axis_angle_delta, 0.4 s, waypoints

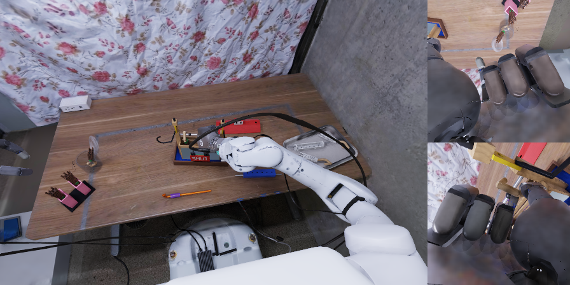R 532 -59 171, 66 -45 -61, -58 -81 -4, 8, tips -40 -147 232, -41 -164 235, -20 -140 138, -1 -141 133, 16 -150 128. L 360 444 424, -8 -37 -93, 81 52 -27, 59, tips -91 129 214, -93 203 219, -43 153 124, -25 150 119, -9 162 112. Camera 41 38 878, 56 -10 -83, -18 -98 0

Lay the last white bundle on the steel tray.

right position: -3.9 1.1 7.1; rotation: 0.05 -1.00 0.03 2.7; gripper: 0.0; index: 0.0 0.0 0.0; middle: 0.0 0.0 0.0; ring: 0.0 0.0 0.0
left position: 0.0 0.0 0.0; rotation: 0.79 0.52 -0.32 0.1; gripper: 5.9; thumb: 0.0 0.0 0.0; index: 0.0 0.1 0.0
